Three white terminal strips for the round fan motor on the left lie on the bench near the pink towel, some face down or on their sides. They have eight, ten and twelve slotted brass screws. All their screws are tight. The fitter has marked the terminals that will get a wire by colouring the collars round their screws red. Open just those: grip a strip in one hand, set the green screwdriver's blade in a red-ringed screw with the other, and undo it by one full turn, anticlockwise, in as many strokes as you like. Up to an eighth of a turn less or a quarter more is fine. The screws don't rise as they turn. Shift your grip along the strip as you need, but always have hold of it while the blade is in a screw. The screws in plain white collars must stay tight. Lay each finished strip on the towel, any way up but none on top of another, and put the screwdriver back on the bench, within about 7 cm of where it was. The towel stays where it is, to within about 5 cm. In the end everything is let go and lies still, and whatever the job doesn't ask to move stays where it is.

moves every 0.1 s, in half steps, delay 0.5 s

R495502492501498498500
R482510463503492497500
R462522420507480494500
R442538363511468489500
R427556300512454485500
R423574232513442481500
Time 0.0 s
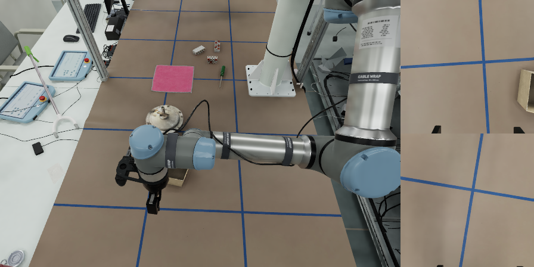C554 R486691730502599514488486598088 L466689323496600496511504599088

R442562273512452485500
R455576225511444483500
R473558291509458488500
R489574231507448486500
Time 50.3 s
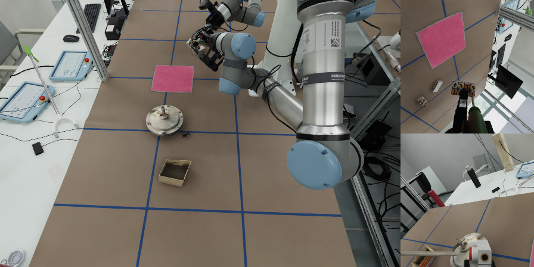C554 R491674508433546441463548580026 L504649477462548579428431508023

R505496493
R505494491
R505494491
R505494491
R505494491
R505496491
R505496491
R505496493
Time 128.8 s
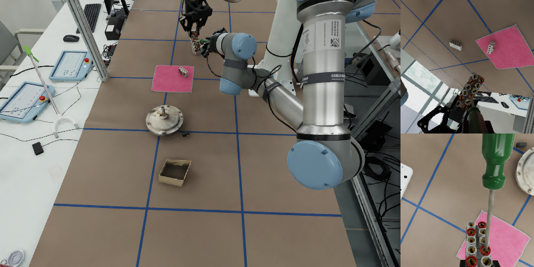C554 R492664511498600509410502457036 L504650477462548579433545441023

L500498500549438397490
R498500499 L500500500560424375490
L500500500564416362490
L500500500567414356490
L500500500568412352490
L502500501571410349490
L502498501573408346490
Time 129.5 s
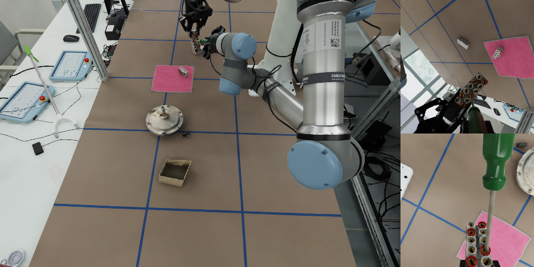C554 R492664511498600509410502457036 L504649477463548579455565439023

L502498501573406344490
L502498501575404340490
L502498501576402336490
L502498501577400333490
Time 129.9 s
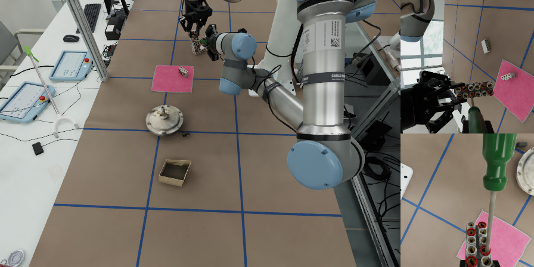C554 R492664511498600509410502457036 L504650477463548579518587455023

L500498500581396329490
L500498500581394328490
L500498500583392324490
L500498500584390320490
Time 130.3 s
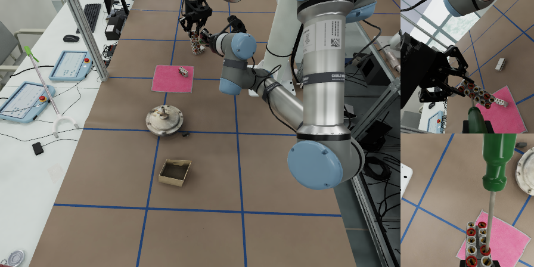C554 R492664511498600509410502457036 L504650477463548579573568493023

L500498500586388316490
L500498500587388313490
L501500503590386310490
L501500503591384308490
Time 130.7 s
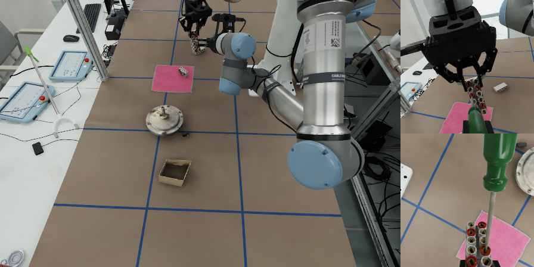C554 R492664511498600509410502457036 L504649477463548579593516533023

L502500501592382304490
L500500500594380300490
L500500500595378296490
L500500500597376293490
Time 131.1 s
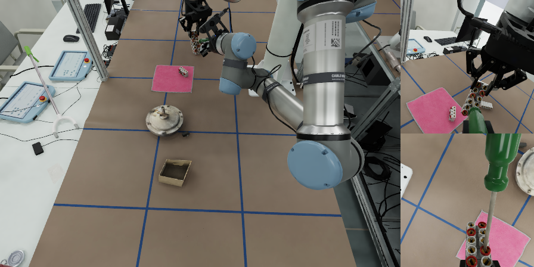C554 R492664511498600509410502457036 L504649477463548579568456559023

L500500500598374289490
L500500500601372288490
L500500500602370284490
L500498500603366280490
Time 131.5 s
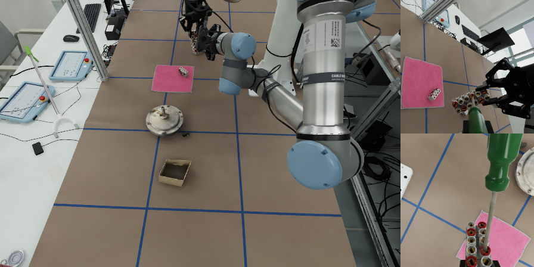C554 R492664511498600509410502457036 L504649477463548579511417555023

L500498500605364277490
L500498500606362273490
L502500501607360271490
L502500501608360267490
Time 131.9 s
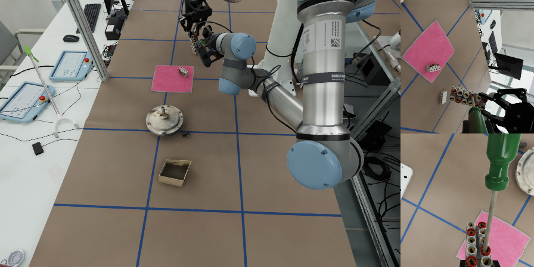C554 R492664511498600509410502457036 L504650477463548579449418526023

L502500501612358264490
L502498501613356260490
L502498501614354257490
L502498501598372289490
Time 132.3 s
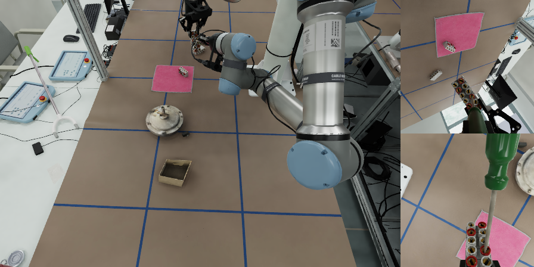C554 R492664511498600509410502457036 L504650477463548579411458483023

L502498501584392322490
L502500501567412354490
L502500501553432385490
L502500501539450418490
